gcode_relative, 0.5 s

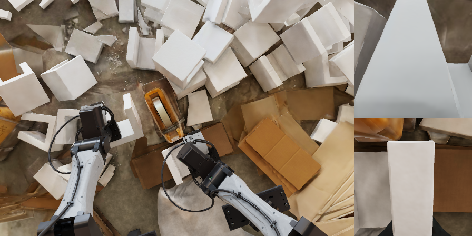R 221 -100 108, 23 4 -97, 11 -99 -2, 19. L 412 169 94, 28 4 -96, 0 -100 -4, 19. Camera 301 -51 970, 7 -3 -100, -33 -94 0

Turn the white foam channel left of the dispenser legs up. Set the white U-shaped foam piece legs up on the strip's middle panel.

T1 G91 G1 X-0.3 Y-0.2 Z0.4 A0.1 B0.3 C0.0 S0.0
T2 G91 G1 X0.5 Y-1.6 Z-10.1 A-0.1 B-12.9 C0.2 S0.0
